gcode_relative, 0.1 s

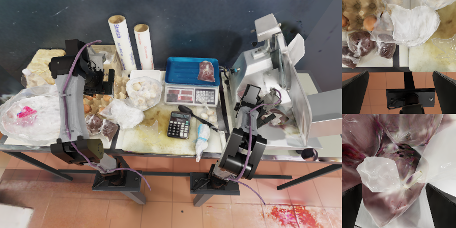R 284 -440 133, 27 -75 -61, -94 -35 2, 87. L 276 270 313, 49 -1 -87, -3 -100 0, 87. Camera -188 -46 892, 54 3 -84, 3 -100 -2

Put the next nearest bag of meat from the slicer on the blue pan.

T1 G91 G1 X-0.8 Y-0.3 Z-0.4 A-0.1 B0.1 C0.0 S87.0
